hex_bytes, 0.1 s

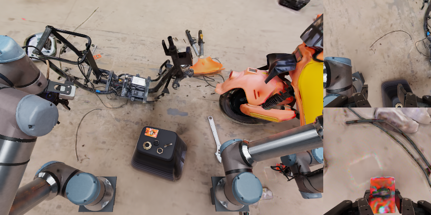R 779 1146 249, 0 100 0, 37 0 93, 48. L -360 590 319, 0 100 0, 40 0 92, 57. Camera 1201, 2 86 51, 100 -2 0

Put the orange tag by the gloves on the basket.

8E27ED70F800800800E9080080080080080080057D
